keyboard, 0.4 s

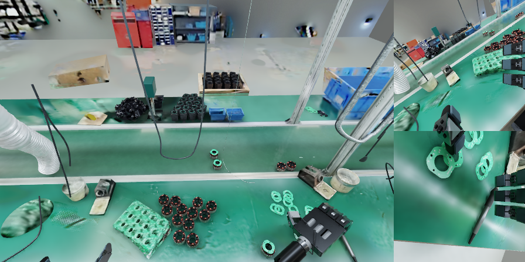R 453 789 317, 18 98 5, -98 18 11, 97, tips -115 -48 141, -146 -156 135, -122 -179 135, -95 -196 128. L -408 675 176, -30 35 89, 95 3 31, 114, tips -111 41 144, -161 174 130, -136 197 130, -109 215 122. Base. Camera 816, 0 66 75, 100 0 0

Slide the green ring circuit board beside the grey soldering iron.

R> a3 r5 w6 k1 q2 x1 thumb 1 0 0
